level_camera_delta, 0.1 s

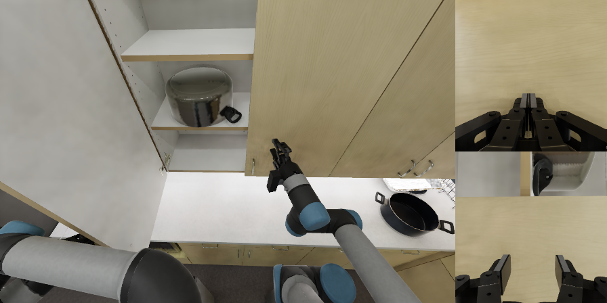R 167 502 484, -22 0 98, 0 -100 0, 45. L -397 547 193, 55 11 83, 13 -99 4, 1. Camera 1161, -2 73 68, 100 2 0

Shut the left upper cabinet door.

R500500500500500500501 L524500503497505504499
